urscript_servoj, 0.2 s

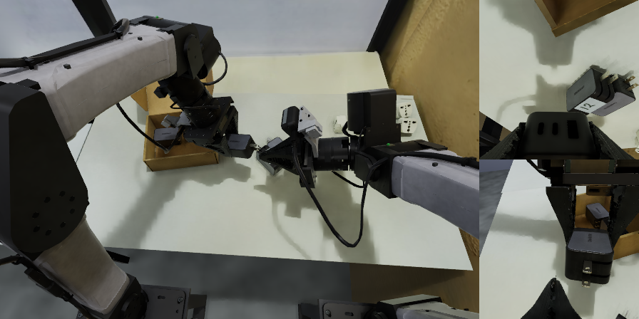R joints 12 85 39 -2 -65 -40, 269 -13 147, 9 94 -32, 99 -12 -9, 0. L joints -17 108 85 -68 25 -89, 313 63 111, -13 -40 -91, 95 -30 0, 40. Camera 38 -1 567, 47 8 -88, 7 -100 -5
servoj([0.2150, 1.4827, 0.6839, -0.0334, -1.1417, -0.6924]) # right
rq_move(255) # right
servoj([-0.2883, 1.8820, 1.4909, -1.1833, 0.4396, -1.5620]) # left
rq_move(147) # left

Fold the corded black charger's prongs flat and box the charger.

servoj([0.2447, 1.4803, 0.6884, 0.0053, -1.0458, -0.6423]) # right
servoj([-0.2883, 1.8820, 1.4908, -1.1843, 0.4403, -1.5629]) # left
rq_move(179) # left
